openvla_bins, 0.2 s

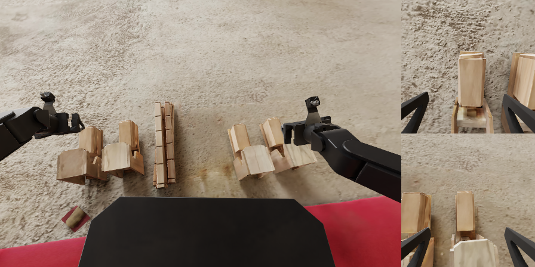R 327 -26 606, 0 -27 96, 98 -17 -5, 94. L -486 -17 656, -7 14 99, 98 -17 9, 94. Base. Camera 762, 1 -49 -87

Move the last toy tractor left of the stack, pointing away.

128 128 128 128 128 128 242 121 112 102 172 131 128 241 128 128 128
